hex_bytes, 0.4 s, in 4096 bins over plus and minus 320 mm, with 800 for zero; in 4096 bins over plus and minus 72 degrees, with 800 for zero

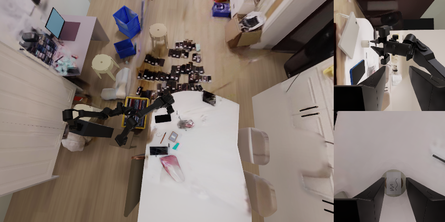R 36 1128 343, 39 90 19, 43 1 -90, 27. L -305 1032 283, 96 -1 27, 0 -100 -1, 30. Camera 1182, 1 97 24, 100 -1 0

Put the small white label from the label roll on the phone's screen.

7FE804811800800800AF7800800800800800800A61
